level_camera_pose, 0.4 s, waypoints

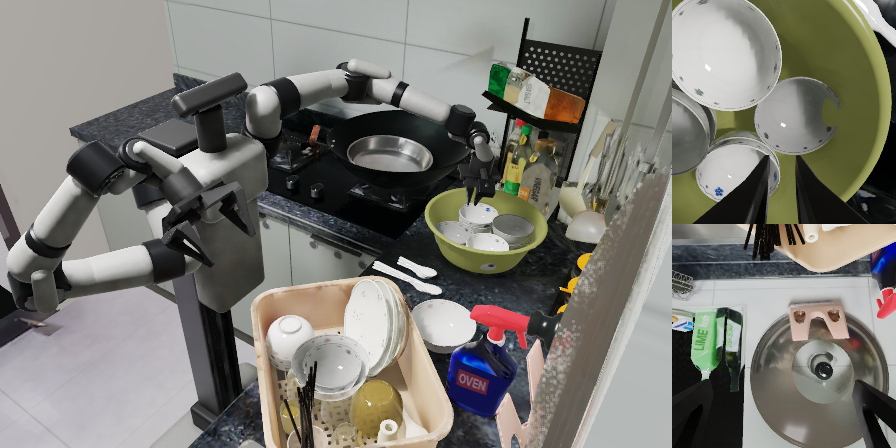R -167 508 685, 65 63 -43, 57 -2 82, 89. L 362 770 1234, -8 100 -1, -100 -8 5, 16. Base. Camera 955, 0 56 83, 100 0 0
R458627421565563457557498582089 L591693559492600499400492505016 B500500500

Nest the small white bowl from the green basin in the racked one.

L597707567488599500401488500017
